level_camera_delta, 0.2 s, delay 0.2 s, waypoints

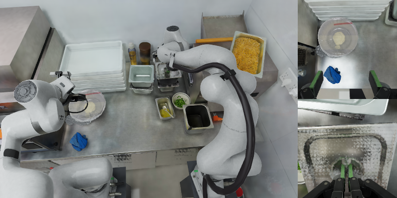R 121 914 815, 0 100 0, -9 0 100, 8. L -389 704 439, -5 89 46, 100 1 8, 91. Camera 1099, -2 85 53, 100 2 0

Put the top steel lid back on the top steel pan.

R493469499500499501492
